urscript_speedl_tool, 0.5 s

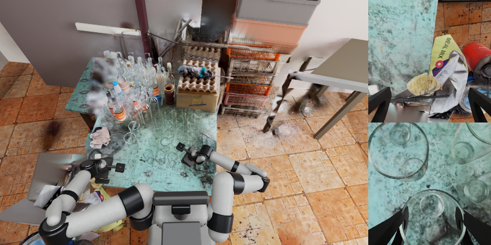R 18 1196 552, -43 87 25, 49 -1 87, 55. L -395 1094 411, 1 100 1, 1 1 -100, 89. Camera 1291, 1 83 56, 100 -1 0

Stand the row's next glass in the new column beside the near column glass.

speedl(in_tool([0.001, 0.001, -0.001, 0.00, 0.00, 0.00]), a=5) # right
rq_move(113) # right
speedl(in_tool([0.000, 0.000, 0.000, 0.00, 0.00, 0.00]), a=5) # left
rq_move(3) # left
